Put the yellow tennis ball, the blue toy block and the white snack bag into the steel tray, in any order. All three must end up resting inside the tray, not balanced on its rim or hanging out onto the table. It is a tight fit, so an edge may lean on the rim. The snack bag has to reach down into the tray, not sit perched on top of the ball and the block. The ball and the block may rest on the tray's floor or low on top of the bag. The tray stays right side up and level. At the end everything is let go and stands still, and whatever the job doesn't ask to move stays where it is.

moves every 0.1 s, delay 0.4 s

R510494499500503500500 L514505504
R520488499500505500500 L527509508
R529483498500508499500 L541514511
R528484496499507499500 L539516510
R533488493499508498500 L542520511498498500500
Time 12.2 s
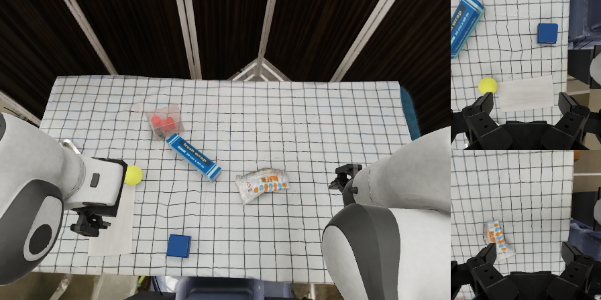C568 R558637273498600500499500400085e559554154 L437641274502600498497498400085e433553157

R536492490498508498500 L543521513498497499500
R541495488498509498500 L547522515498496499500
R534497488498507498500 L539518513498497499500
R535498487499507498500 L541518514498497499500
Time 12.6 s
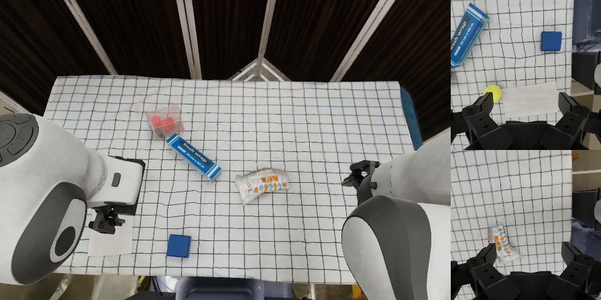C568 R563633274497600501492501400085e558554154 L445642276501600500495500400085e433552159

R536500485499507498500 L543518515498497499500
R540500483498508498500 L548520516498497499500
R533500484498506498500 L541518513497498499500
R531506483498506498500 L543519513497498499500
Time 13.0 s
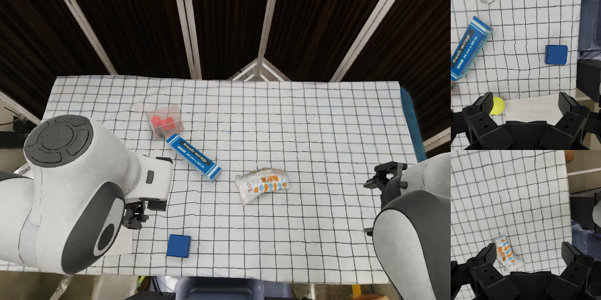C568 R573632273498600501484501401085e557554154 L456647279500600500496500400085e434550165

R529511483499506498500 L544520514497497499500
R530517482499507498500 L549521516498497499500
R525517484499506499500 L542519513498497499500
R516515488499504499500 L544521513497497499500
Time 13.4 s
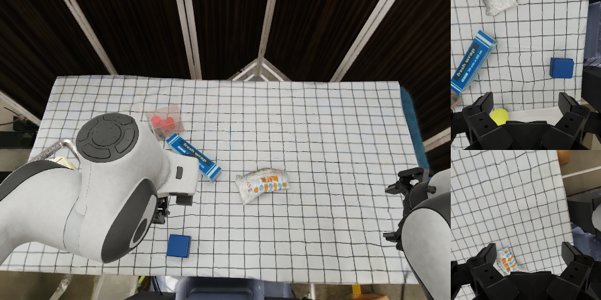C568 R583633271498600501476501403085e555554154 L467650282500600501497501400085e435548173

R509510492 L544522513497497499500
R504507495 L548523515498497499500
R504506497 L541520513498497499500
R504506497 L542521513498498499500
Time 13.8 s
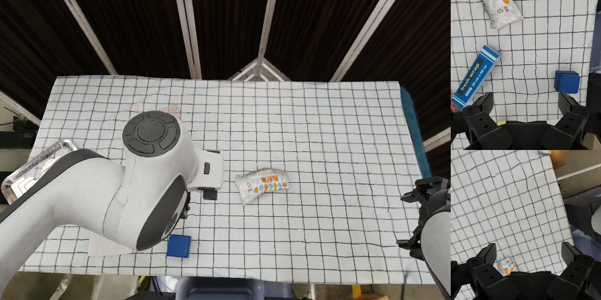C568 R591635268498600500469500405085e554554154 L477654286500600501498501400085e438546182

R504506497 L542523514
R503505497 L545524516
R502504497 L537522514499498501500
R501502498 L539523515
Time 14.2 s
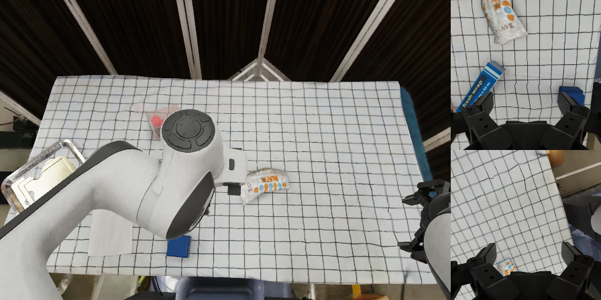C568 R592636267498600500468499405085e554554154 L489659289501600500499500400085e440546191

L541524516
L545526517
L538523514
L540525514499498501500
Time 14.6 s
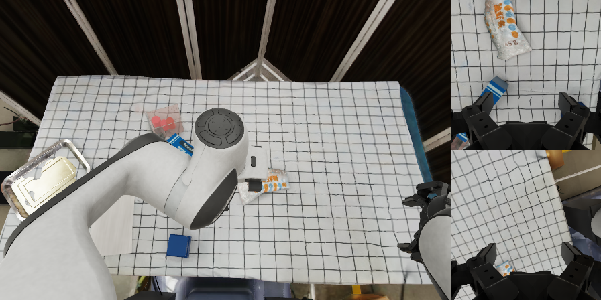C568 R592637266500600499469499405085e554554154 L499663291502600500500500400085e443546201

L541527515
L545528516
L539524513
L540527513
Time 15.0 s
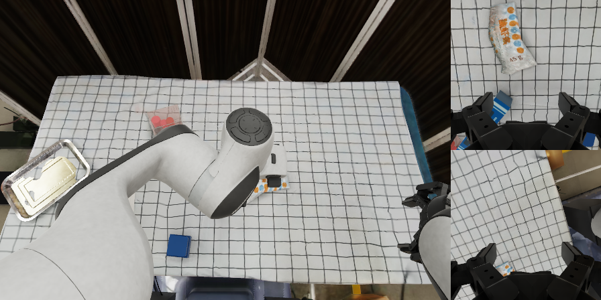C568 R592638266500600499469499405085e554554154 L510668295501600500500500400085e446548211

L541528514499498501500
L544530516
L537527514
L537530515
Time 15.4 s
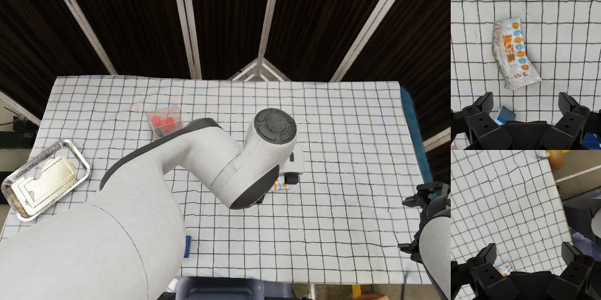C568 R592637266500600500469500405085e554554154 L520673298501600500501500400085e450552221

L536533516500497501500
L537534517500497501500
L533530515
L529530513
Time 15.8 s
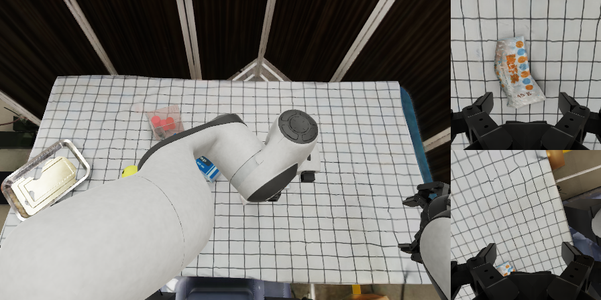C568 R592637266500600500469500405085e554554154 L531679300501600499501499400085e455558230

L524529512
L520527512
L517524511
L515521510
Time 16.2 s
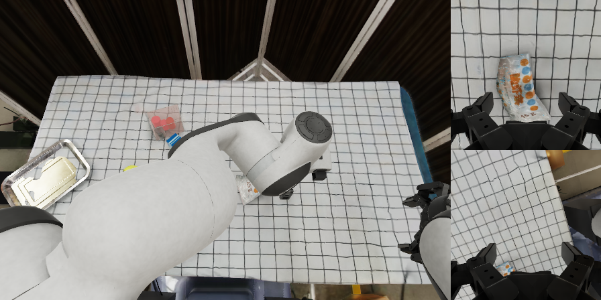C568 R592637266500600500469500405085e554554154 L540686303501600499503499400085e460564237

L513519509
L511517508502498501500
L510516507502498501500
L510515507
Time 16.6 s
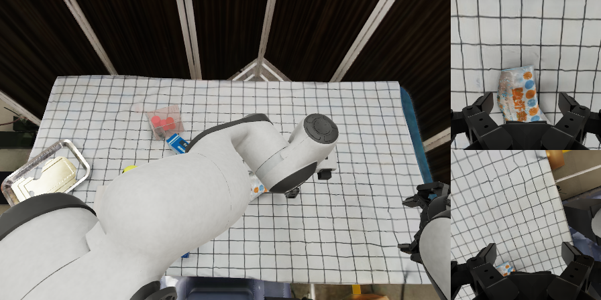C568 R592637266500600500468500405085e554554154 L545692305501600498503498400085e464569241

L510515507
L509514507
L507512506
L505510506
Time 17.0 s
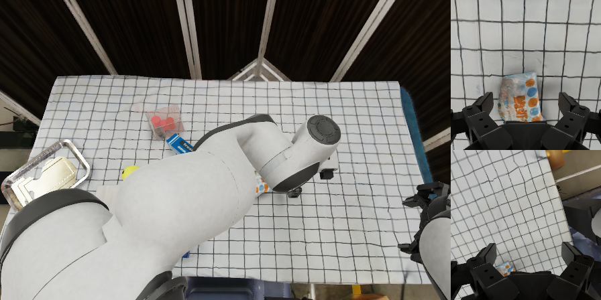C568 R592637266500600500468500405085e554554154 L547694306501600498503498400085e466572243

L504509505
L503508505
L503508505
L503508504
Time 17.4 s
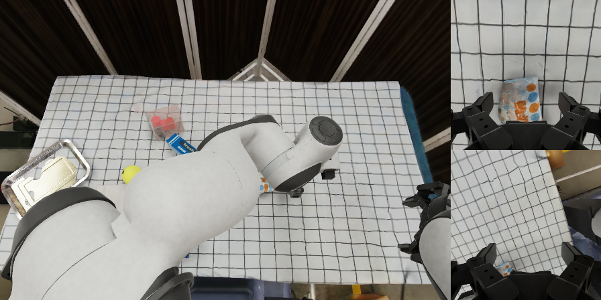C568 R592637266500600500468500405085e554554154 L548696306501600498504498400085e467573244

L503506502
L502504501
hold
hold
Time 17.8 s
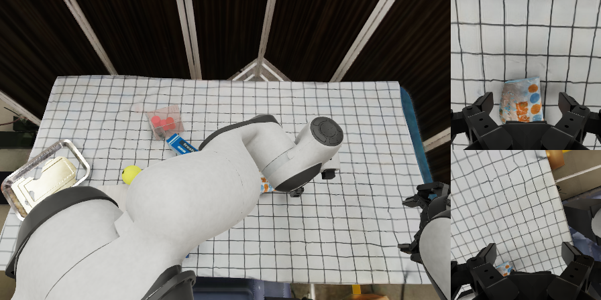C568 R592637266500600500468500405085e554554154 L549697307500600499504499400085e468574244

L499497500
L499497500
L498498499
L498498499
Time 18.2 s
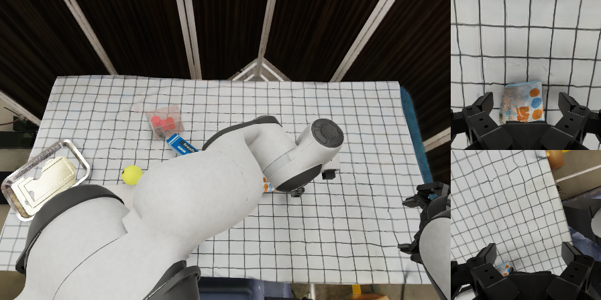C568 R592637266500600500468500405085e554554154 L550699308500600500505500400085e469575245

L498498499
L498498499
L498498499
L498498499
L498509499
L498517499500499501500
L499522499
L500526498
L502527498
L503524499
L503521500
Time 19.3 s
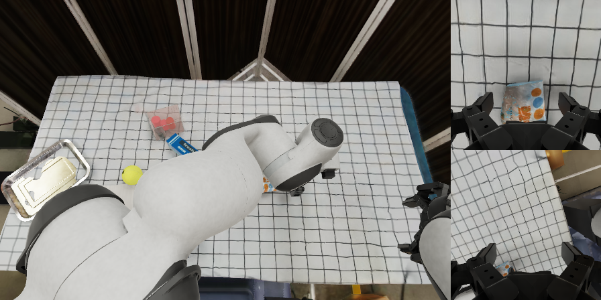C568 R592637266500600500468500405085e554554154 L549699308500600500505500400085e469576246

L503517501
L504515501
L504514501
L505513501
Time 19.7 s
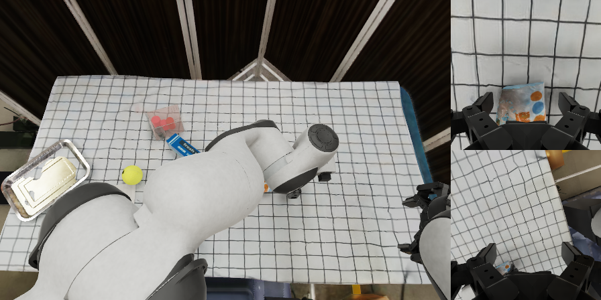C568 R592637266500600500468500405085e554554154 L548705308499600500505500400085e470578247

L505513501
L505511502
L504509502
L504507503
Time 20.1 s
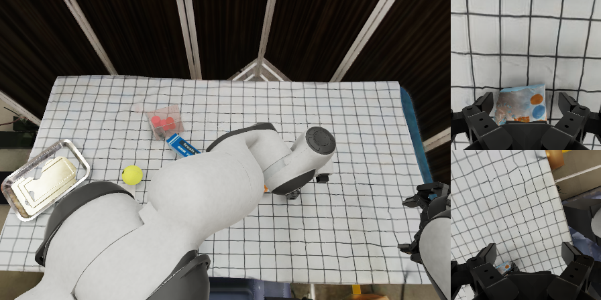C568 R592637266500600500468500405085e554554154 L548708307499600500505500400085e471580248

L505507503
L505506502
L505506502
L505506502
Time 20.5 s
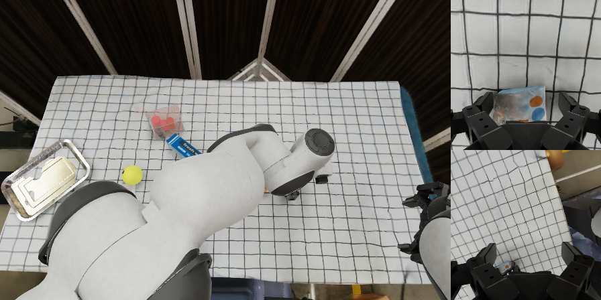C568 R592637266500600500468500405085e554554154 L548709307499600500505500400085e471580248

L504505502
L502503502
hold
hold
hold
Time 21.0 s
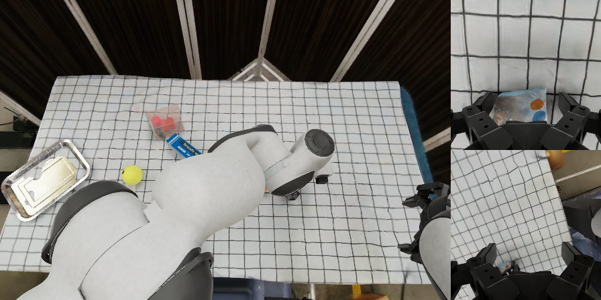C568 R592637266500600500468500405085e554554154 L549710307499600500506500400085e472581248

L499498499
L499499499
L499499499
L499499499
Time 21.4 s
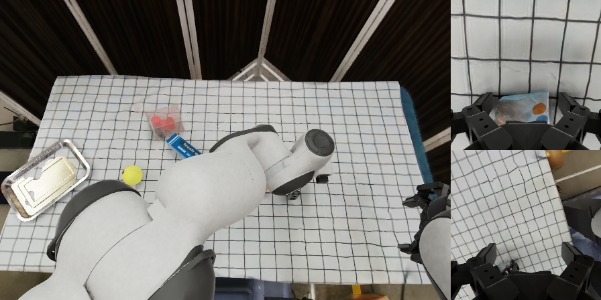C568 R592637266500600500468500405085e554554154 L549711308500600500506500400085e472582249

L499499499
L499499499
L499499499
L499499499500500500460
L499499499500500500460
L499499499500500500460
L499499499500500500460
L498500498500500500460
L498500498500500500460
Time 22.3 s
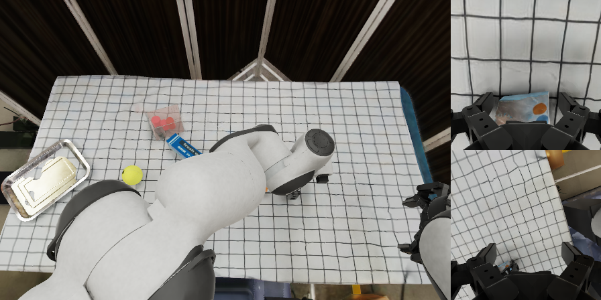C568 R592637266500600500468500405085e554554154 L550711308500600500506500400077e472582249

L498500498500500500460
L498500498
L499500498
hold
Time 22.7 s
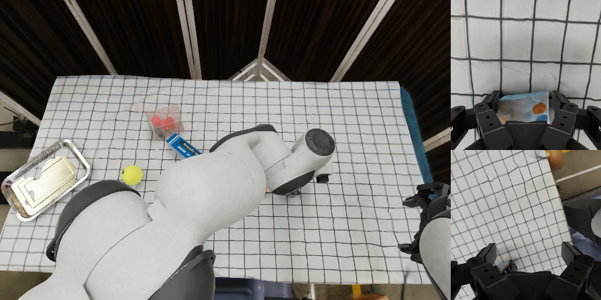C568 R592637266500600500469500405085e554554154 L550711308500600500506500400067e472582249

hold
hold
hold
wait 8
L500475501
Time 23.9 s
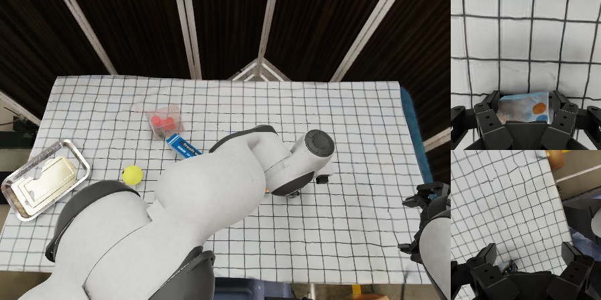C568 R592637266500600500469500405085e554554154 L549711308500600500506500400067e472582249

L500451501
L493429501499499500490
L486415499498497501490
L473427496497497501490
L462445495497497501490
L456463493496498500490
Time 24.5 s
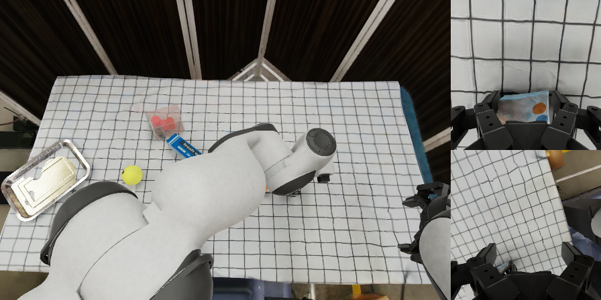C568 R592637266500600500469500405085e554554154 L550706309500600502506502400067e471579247

L464480491495499499490
L463488491495500499490
L462490493495500499490
L459490494496500498490
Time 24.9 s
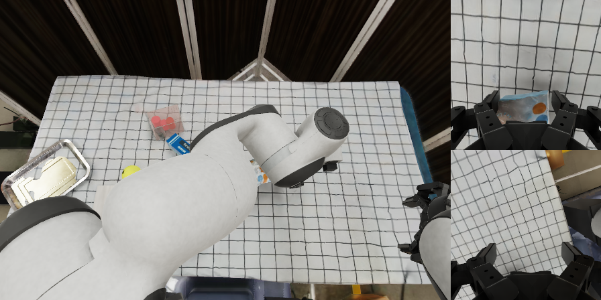C568 R592637266500600500469500405085e554554154 L543685310498600504510504401067e465568240

L467490495496500498490
L465491497497500497490
L464492497498500497490
L460493498498500497490
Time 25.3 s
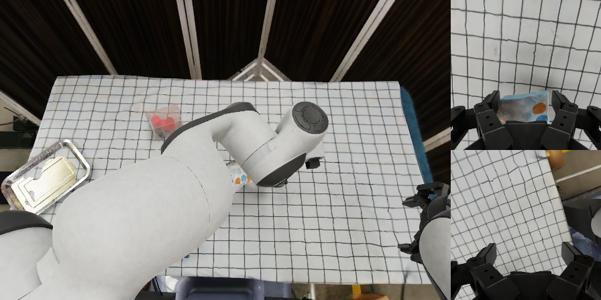C568 R592637266500600500469500405085e554554154 L530682309495600502513503401067e459562235

L467494498498501497490
L465493499498500497490
L464493499498500497490
L460493500498500497490
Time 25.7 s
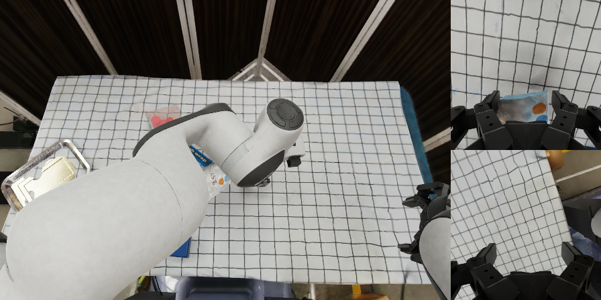C568 R592637266500600500469500405085e554554154 L518682309495600501516502401067e454558232

L467493500499500497490
L466493500
L465493500499500497490
L461493500499500497490
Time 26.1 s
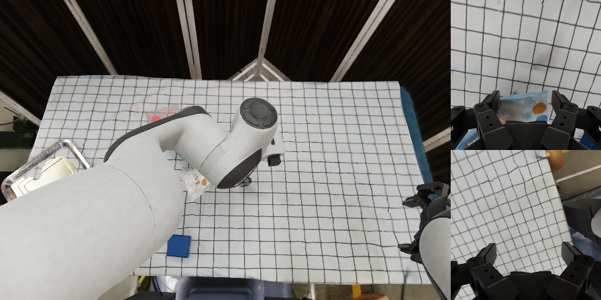C568 R592637266500600500469500405085e554554154 L506682308494600500518501402067e450555228

L468493501
L466493502499500497490
L465493502499500497490
L461493502499500497490
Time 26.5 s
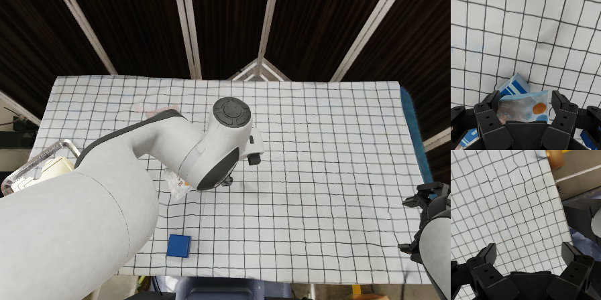C568 R592637266500600500469500405085e554554154 L494682308493600500520501402067e447553225

L469493502499500497490
L467493502499500497490
L466493502499500497490
L462494503500500497490
